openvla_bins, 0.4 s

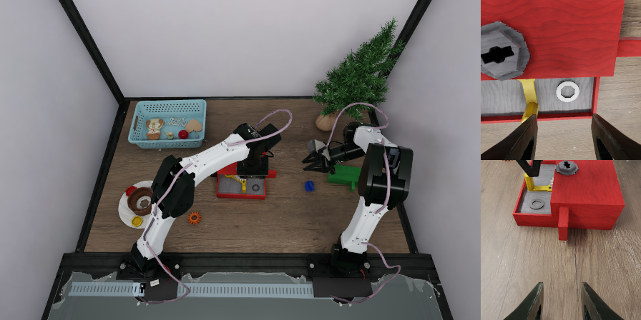R 234 18 973, -82 31 49, 0 -85 53, 28. L 47 59 962, 9 47 88, 99 0 -11, 40. Camera 952, -2 -52 -85

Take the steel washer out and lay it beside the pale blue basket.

128 128 128 128 128 128 77 131 130 134 122 121 132 110
